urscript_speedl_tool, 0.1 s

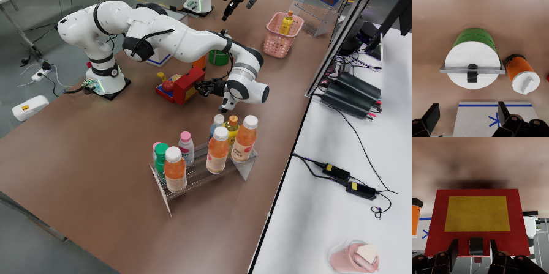R 12 737 849, -72 39 58, -63 -1 -78, 45. L 146 598 1253, -33 93 18, -43 2 -90, 80. Camera 877, 4 81 59, 100 -5 0

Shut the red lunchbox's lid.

speedl(in_tool([-0.001, 0.004, 0.004, 0.00, 0.00, 0.00]), a=5) # right
rq_move(121) # right
speedl(in_tool([0.000, 0.000, 0.000, 0.00, 0.00, 0.00]), a=5) # left
rq_move(23) # left
